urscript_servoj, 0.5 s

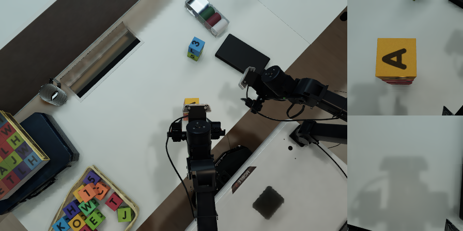R joints 13 67 58 -49 -1 -3, 288 -235 147, 47 13 -87, 27 -96 0, 75. L joints -42 98 104 -55 0 4, 350 5 253, 45 -44 -78, -70 -72 0, 75. Camera 321 131 1059, 11 -11 -99, -71 -70 0
servoj([0.2263, 1.1743, 1.0077, -0.8638, -0.0157, -0.0582]) # right
rq_move(36) # right
servoj([-0.7248, 1.7140, 1.8105, -0.9558, 0.0017, 0.0652]) # left
rq_move(36) # left

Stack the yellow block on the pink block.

halt
